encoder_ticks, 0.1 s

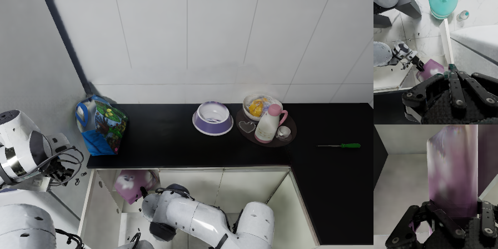R joints 56 96 -9 -77 -148 102 92, 542 208 65, 91 42 -5, -4 -2 -100, 66. L joints 10 -39 17 -140 10 102 34, 305 398 669, -1 0 -100, 26 97 -1, 0. Camera -137 21 1389, 66 -12 -74, -18 -98 0
2680,3142,1944,1168,361,3212,3098,66,2164,1608,2237,451,2161,3209,2434,0

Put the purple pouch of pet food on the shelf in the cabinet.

2674,3159,1948,1185,368,3217,3092,29,2164,1608,2237,451,2161,3209,2434,0
